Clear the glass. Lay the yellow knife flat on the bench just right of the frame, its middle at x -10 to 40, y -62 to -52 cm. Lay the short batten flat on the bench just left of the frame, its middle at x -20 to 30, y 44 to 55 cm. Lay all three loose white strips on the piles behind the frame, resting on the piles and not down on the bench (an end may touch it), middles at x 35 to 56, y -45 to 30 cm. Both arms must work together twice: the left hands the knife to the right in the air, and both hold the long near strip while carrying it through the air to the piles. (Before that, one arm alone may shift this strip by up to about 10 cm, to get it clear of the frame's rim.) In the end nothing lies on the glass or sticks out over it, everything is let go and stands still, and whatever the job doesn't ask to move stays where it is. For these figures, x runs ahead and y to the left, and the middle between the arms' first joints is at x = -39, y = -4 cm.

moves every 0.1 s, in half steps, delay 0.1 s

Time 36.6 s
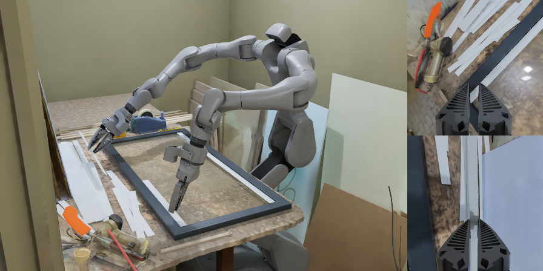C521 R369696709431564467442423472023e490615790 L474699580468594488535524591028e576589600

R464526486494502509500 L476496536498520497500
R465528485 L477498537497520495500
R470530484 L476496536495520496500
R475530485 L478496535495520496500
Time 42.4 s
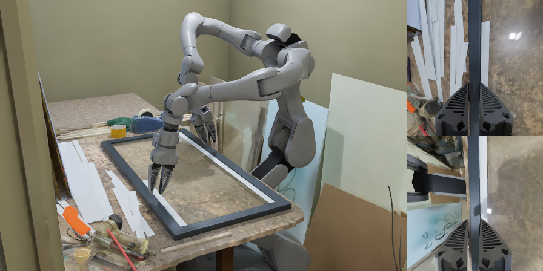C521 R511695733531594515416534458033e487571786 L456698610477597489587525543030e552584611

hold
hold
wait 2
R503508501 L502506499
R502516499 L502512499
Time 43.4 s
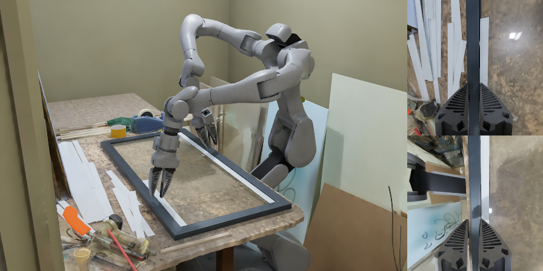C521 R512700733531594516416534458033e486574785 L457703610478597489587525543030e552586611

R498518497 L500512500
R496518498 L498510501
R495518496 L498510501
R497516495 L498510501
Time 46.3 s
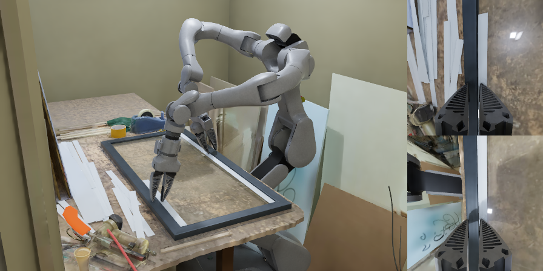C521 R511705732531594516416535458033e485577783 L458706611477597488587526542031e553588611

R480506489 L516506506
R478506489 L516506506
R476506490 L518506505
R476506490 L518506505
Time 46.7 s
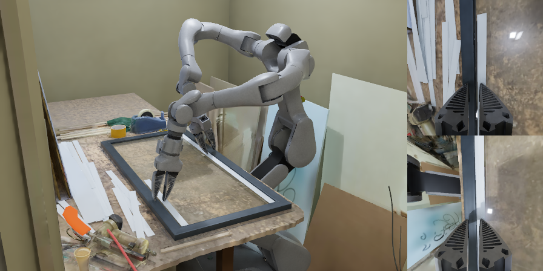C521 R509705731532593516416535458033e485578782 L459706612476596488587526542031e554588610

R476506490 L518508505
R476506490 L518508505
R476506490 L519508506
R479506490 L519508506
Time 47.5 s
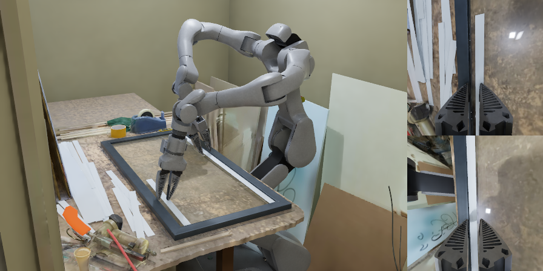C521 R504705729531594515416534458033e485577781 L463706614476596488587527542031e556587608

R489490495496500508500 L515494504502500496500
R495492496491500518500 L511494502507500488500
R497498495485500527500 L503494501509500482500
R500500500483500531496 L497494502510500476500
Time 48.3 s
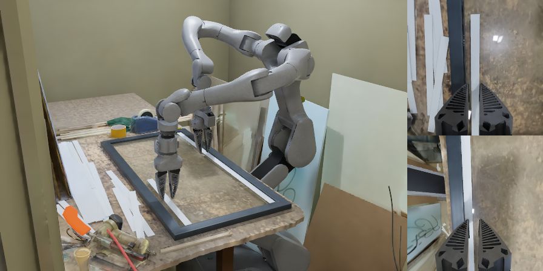C521 R501705728500600500411500455029e486576791 L466705614500600499590500544031e545585617

R504502499 L496500505e489490512
Le495490506
L491492501
L494496502
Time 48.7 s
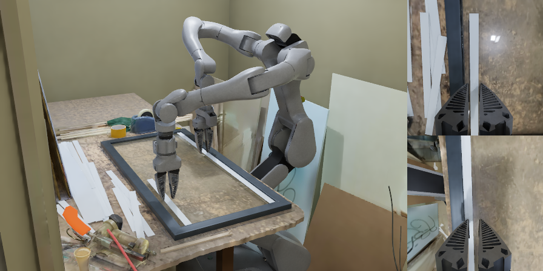C521 R502705728499600500411499455029e486577792 L466705615500600500590500544031e543585619

hold
hold
hold
hold
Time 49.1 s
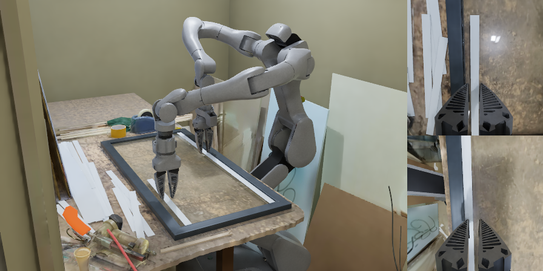C521 R502705728500600500411500455029e486577792 L466705614500600500590500544031e543584619

hold
hold
R501500502501500497500
R504500502504500495500
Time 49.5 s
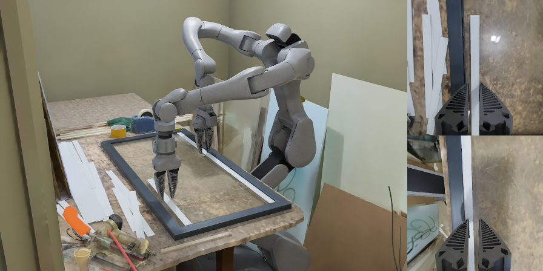C521 R503705728501600500411500455029e486577791 L466705615500600500590500544031e543584619

R507500503506502491500
R508500504507500488500
R508502502505500487500
R511502505507500485500
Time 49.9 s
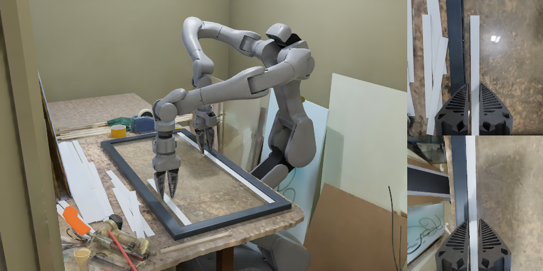C521 R505705730509600504411510455029e486577789 L466705615500600500590500544031e543584619

R508502504509500484500e499490484
R509502506509500484500
R505500504507500485500
R505500504507500488500
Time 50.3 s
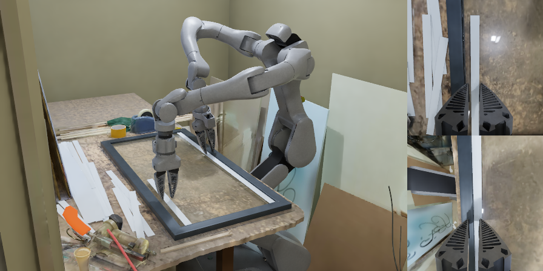C521 R509705731521597511413524456029e486576787 L466705615500600500590500544031e543584619

R504502502504500492500
R505502504503500491500
R506502505505500489500
R504502502504500492500
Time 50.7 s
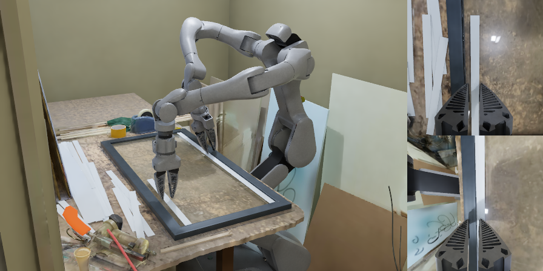C521 R510705732527595513415530457029e485577785 L466705615500600500590500544031e543584619

R502504503503500493500
R502504503503500493500
R499502503502500496505
R499502503502500499505
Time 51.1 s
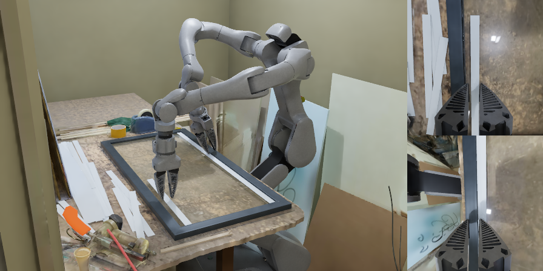C521 R511705732531594514416534458031e485577784 L466705615500600500590500544031e543584619

hold
R499502503
R499502503
R499502503
R498502501
R497502502
R499502503
R499502503
R497502502
R497502502
R499502503
R499502503
R497502502
R497502502
R497502502
R496502501
R492502498
R488502496
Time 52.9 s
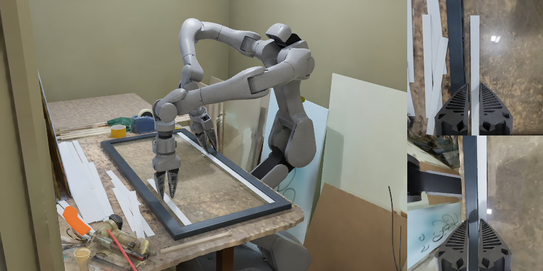C521 R511705732531594515416534458032e485577784 L466705615500600500590500544031e543584619

R485502496
R481504494
R479504495
R479504495
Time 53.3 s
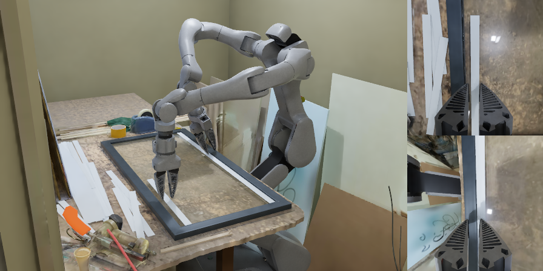C521 R510705731532594515416535458032e485578783 L466705615500600500590500544031e543584619

R477504494
R477504494
R477504494
R477504494
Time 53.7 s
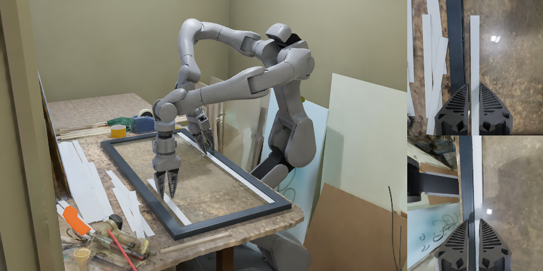C521 R507705730531594515416535458032e485578782 L466705615500600500590500544031e543584619

R477504494
R482504495
R488502496
R486502497
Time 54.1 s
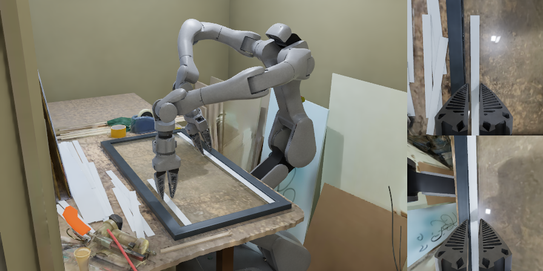C521 R504706729531594515416534458033e485578781 L466705615500600500590500544031e543584619

R486498497
R488496496
R489494498498500504500
R489490498497500509500
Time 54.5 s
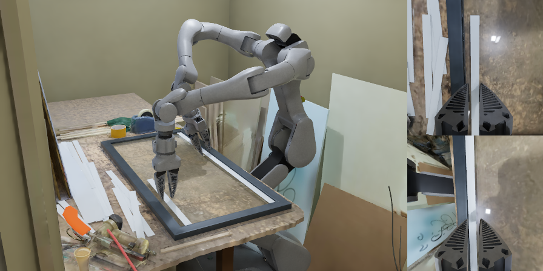C521 R502705728529595514415532458033e485577782 L466705615500600500590500544031e543584619

R494492499492500520500
R497496499488500528500
R502498506484500530496
R502498506484498530500
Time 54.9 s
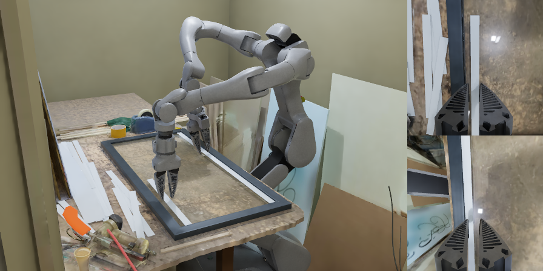C521 R502705727513599506411514456032e486576786 L466705615500600500590500544031e543584619

R503498505489498522500
R503498505493500515500
R502500503497500507500
R505500504
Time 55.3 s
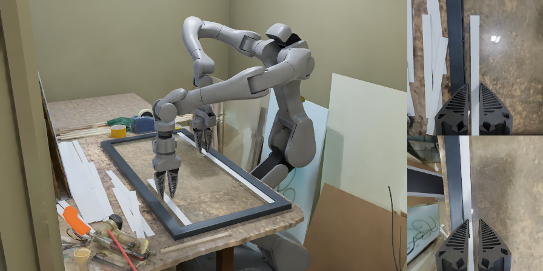C521 R501705728500600500410500455029e486577791 L466705615500600500590500544031e543584619

hold
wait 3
R504500502
R507500503502500496500
R511502505505500489500
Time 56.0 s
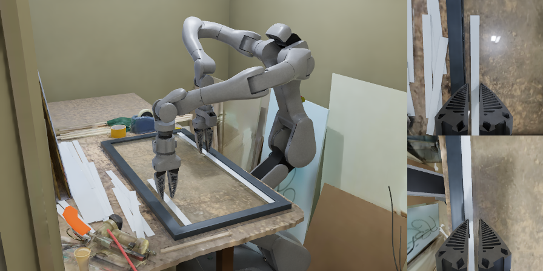C521 R504705729503600501411503455029e486577791 L466705615500600500590500544031e543584619

R507502503507500488500
R505504504505502487500
R508504504507502485500
R508502504507500485500e498492482
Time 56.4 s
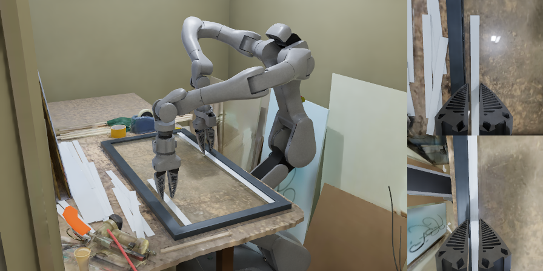C521 R507705730514599506412515456029e486576789 L466705615500600500590500544031e543584619

R508504504507500485500
R504502502507500488500
R501502502507500488500
R502504503504500492500
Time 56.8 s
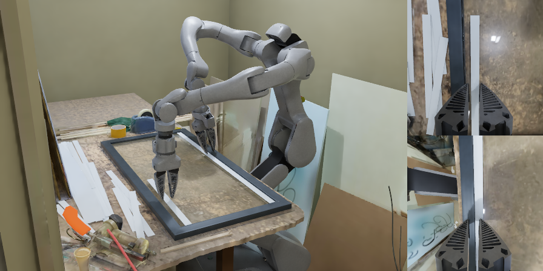C521 R509705731523597511414526456029e486576786 L466705615500600500590500544031e543584619

R501504502504502492500
R505504504504502492500
R502504503504500492500
R502504503503500493500
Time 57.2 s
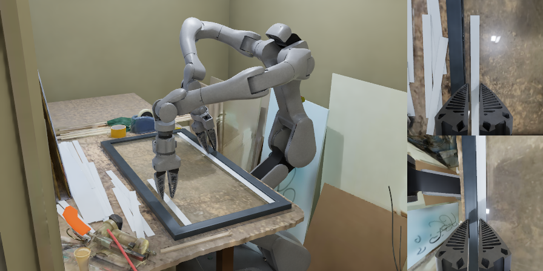C521 R511705732528595514415532457029e485577785 L466705615500600500590500544031e543584619

R498504501504500495500
R497504499502500496505
R497504499500500500505
R496504501
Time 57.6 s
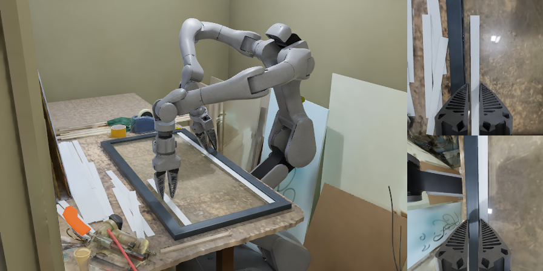C521 R512705733531594515416535458031e485577783 L466705615500600500590500544031e543584619

R494504499
R494504499
R494504499
R494504499
R494504499
R494504499
R494504499
R494504499
R494504499
R494504499
R494504499
R494504499
R494504499
R494504499
R492502498
R488502496
R485502496
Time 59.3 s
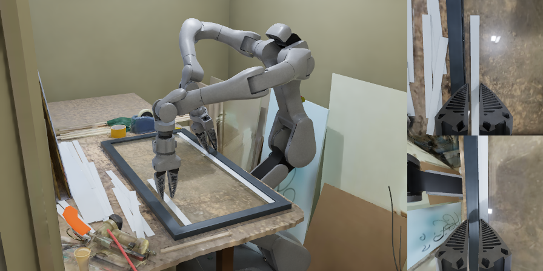C521 R512705733531594515416535458031e485577783 L466705615500600500590500544031e543584619

R481502494
R477504491
R476504490
R477504491
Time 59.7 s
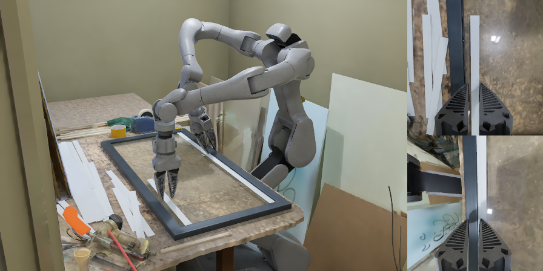C521 R510705732531594515416535458032e485577783 L466705615500600500590500544031e543584619

R478504493
R478504493
R478504493
R478504493
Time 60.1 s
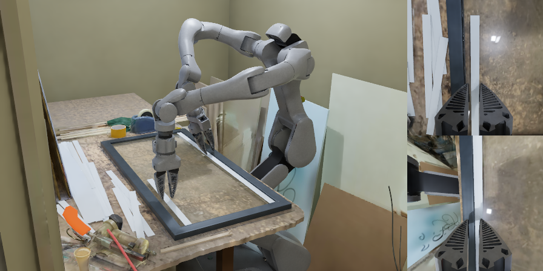C521 R507705730531594515416535458032e485577782 L466705615500600500590500544031e543584619

R478506493
R481504494
R484504494
R484504494
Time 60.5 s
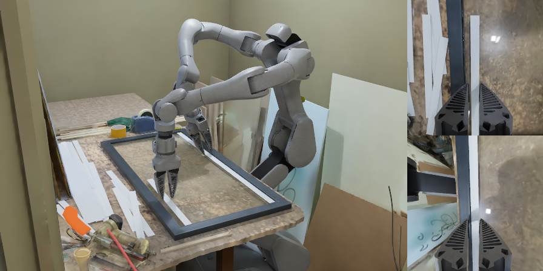C521 R505705729531594515416534458032e485578781 L466705615500600500590500544031e543584619

R484500494
R485498496
R485494496498500504500
R486492497496500508500
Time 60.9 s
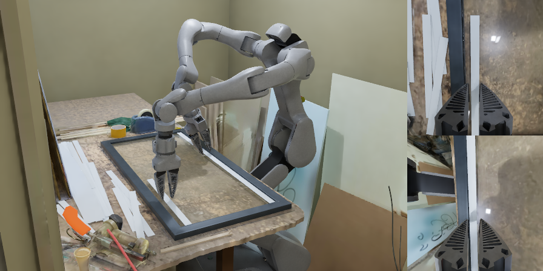C521 R503705728530594514416533457032e485577782 L466705615500600500590500544031e543584619

R489494498490500521500
R494496499486502529500
R498498504485500532500
R498500504484500533500
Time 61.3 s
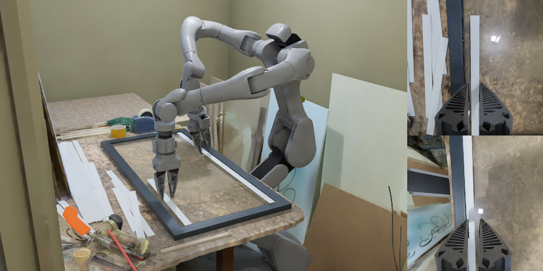C521 R502705727510599505411511456032e486576787 L466705615500600500590500544031e543584619

R501500504488500525496
R501500504491500516500
R501500502497500507500
hold
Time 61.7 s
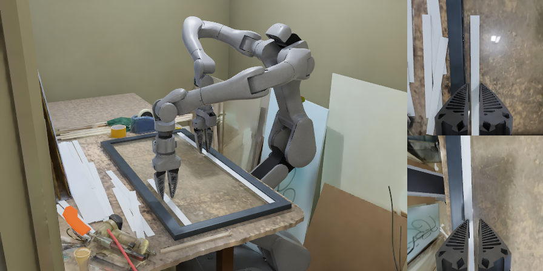C521 R502705728500600500411500455029e486577791 L466705615500600500590500544031e543584619

hold
hold
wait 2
R502500503502500496500
R506500505503500491500
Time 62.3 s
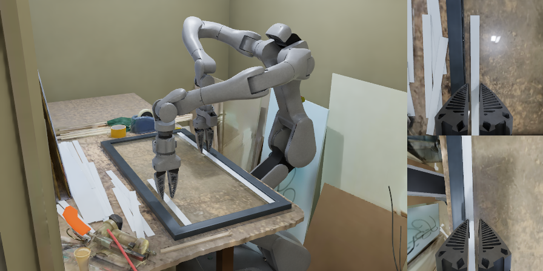C521 R504705729503600501411503455029e486576790 L466705615500600500590500544031e543584619

R512496507509500482500
R518492509514502474500
R520492511514500471505
R520492511514500471505
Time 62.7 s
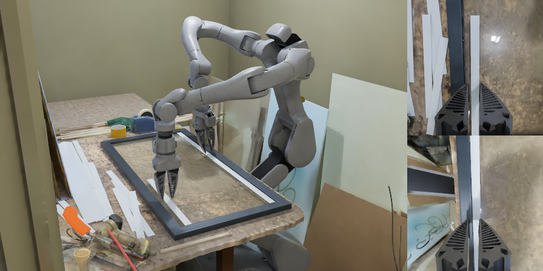C521 R509704732522597511413524456031e486576788 L466705615500600500590500544031e543584619

R509496503508500483500
R504504502503500491500
R509508506505500489500
R504510502504500492500
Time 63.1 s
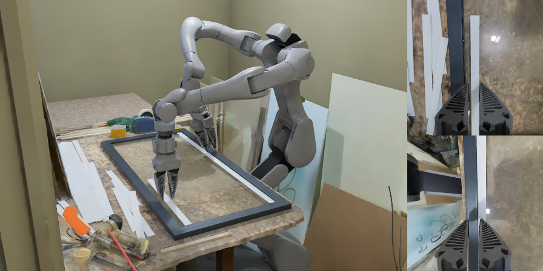C521 R511704732530594515416534458032e485577785 L466705615500600500590500544031e543584619

R497514499
R496512501
R496508501
R493506497
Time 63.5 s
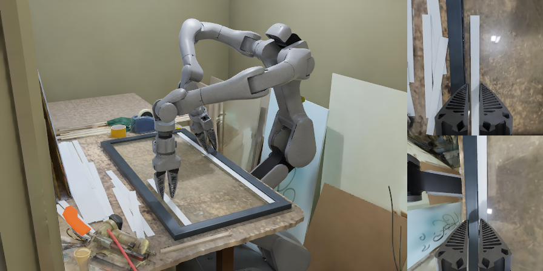C521 R511705732531594515416535458032e485578784 L466705615500600500590500544031e543584619

R491506497
R489506495
R487508495
R484508494
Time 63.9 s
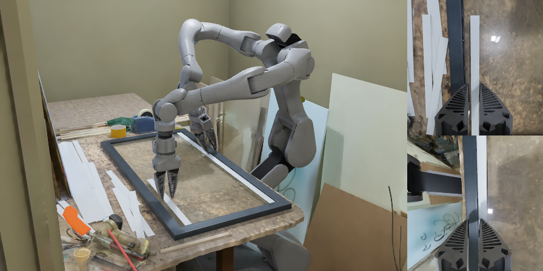C521 R511705732532593516416536459032e485578783 L466705615500600500590500544031e543584619

R484508494
R481504494
R480504492
R480504492
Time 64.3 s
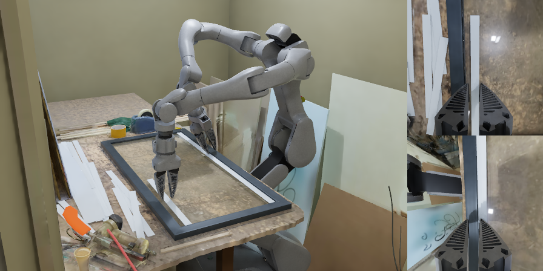C521 R511705732533593516417537459031e485578783 L466705615500600500590500544031e543584619

R478504493
R481506494
R482504495
R483504497
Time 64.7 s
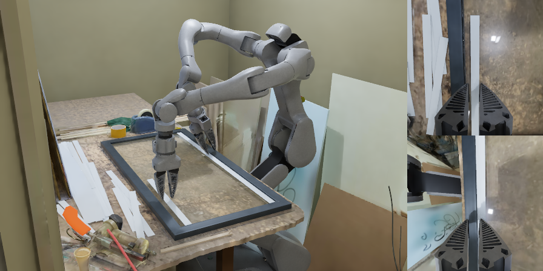C521 R510705732533593516417536458031e485578783 L466705615500600500590500544031e543584619

R483504497
R483504497
R483504497
R483504497
R483504497
R483504497
R482504495
R479506495
R478506493
R477506494
R475506493
R475506493
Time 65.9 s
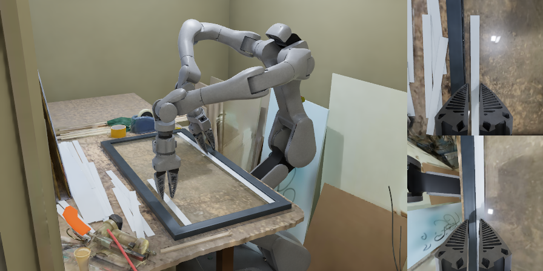C521 R509705731533593516417537458031e485578782 L466705615500600500590500544031e543584619

R477508494
R477508494
R478506496
R478506496499500506500
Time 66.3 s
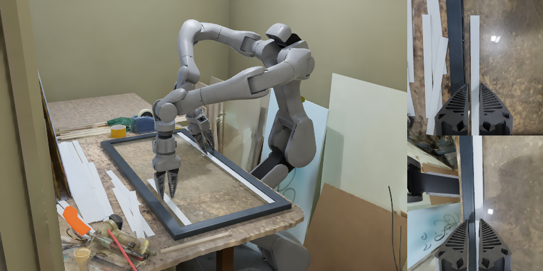C521 R509705731533593516417537459031e485579782 L466705615500600500590500544031e543584619

R478506496497500507500
R478506496497500507500
R479506495499500506500
R479506495
R481506496499498506500
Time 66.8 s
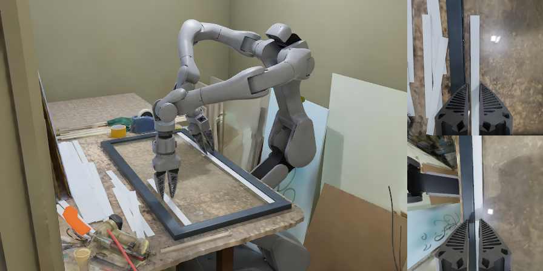C521 R508705731533593516417537459030e485579782 L466705615500600500590500544031e543584619

R481506496497498507500
R479506495497500507500
R481502496
R481500496 L500502500
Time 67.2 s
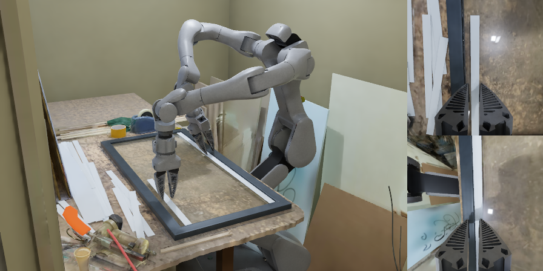C521 R508705731533593516416537459030e485578782 L466705615500600500590500544031e543584619

R484494499496498508508 L501502502
R488488501495498511508 L501504502
R498488504492500517518 L501506502e494486509
R511490505490500521514 L503508501e492484510
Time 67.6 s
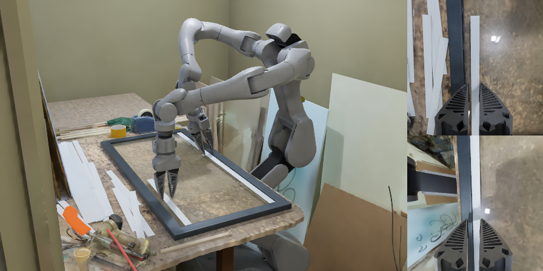C521 R507704730526596512414528457042e485577785 L468707615501600500590499544031e542584620

R508494509493500515508 L491494501
R507498507493500512511 L495498503
R505502504493500515511 L499504503
R508500504495498511507 L501506504
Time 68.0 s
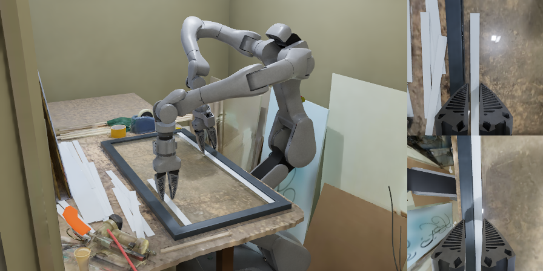C521 R508704731515599507411516456057e486576789 L466707614500600499590500544031e541582621

R505502504 L501506504e494490509
R504506502 L501508504e492490510
R503508501 L496500501
R501508502 L497502502
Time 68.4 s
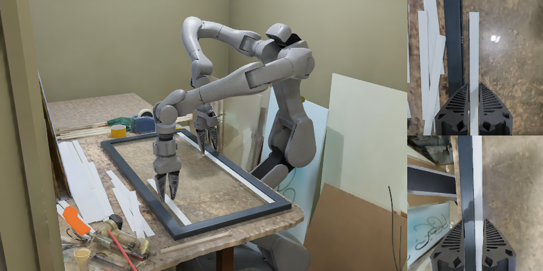C521 R509705731513599506412514456058e486577790 L467708615501600500590500544031e541582622

R501506502 L497504502
R498506501 L497504502
L499504503
L502504503e496494505
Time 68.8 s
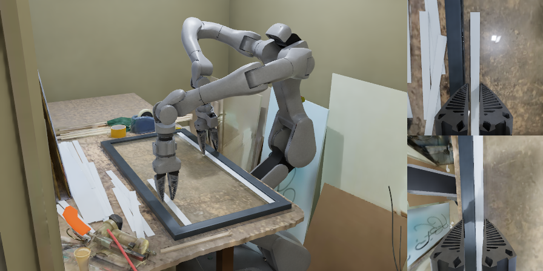C521 R509706732513599507412515456058e486577790 L466708614500600499590500544031e540581622

L502504503e496494505
hold
L502504503
L502504503
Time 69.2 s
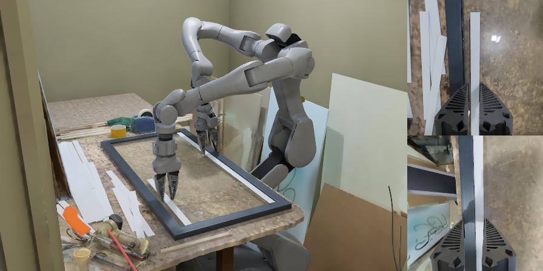C521 R509706732513599506412514456058e486577790 L466708614500600499590500544031e540581623

L502504503
L502504503
L502504503
L502504503
L502504503
L502504503
L502504503502502499495
L502504503502502499495
L499502503500500500495
L498502501500500500495
L498502501500500500495
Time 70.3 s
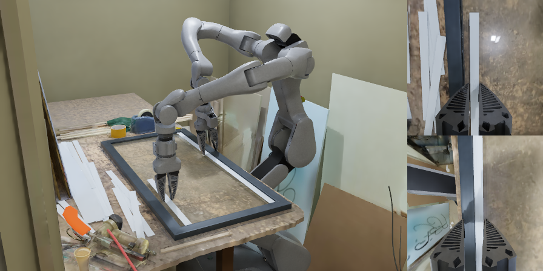C521 R509706732513599506412514456058e486577790 L466708615500600500590500544023e540581623

L501502502500500500495
L501502502500500500495
L501502502500500500495
L501502502500500500507
